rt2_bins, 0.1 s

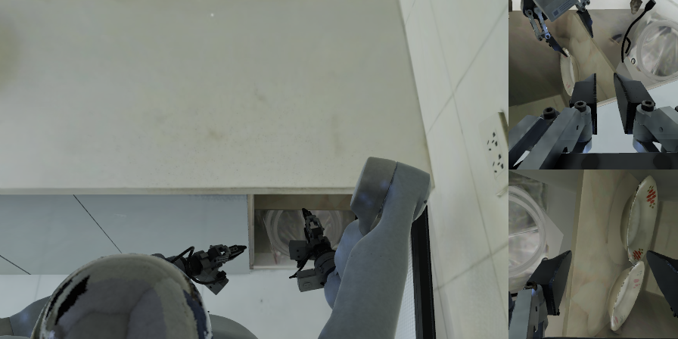R 461 -234 96, 80 23 -55, 53 14 83, 66. L 352 -63 163, 44 -74 -50, -25 43 -87, 17. Camera -17 -101 1327, 46 1 -89, 2 -100 0

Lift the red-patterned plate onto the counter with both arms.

0 129 128 127 128 126 129 86 128 128 128 128 128 128 208
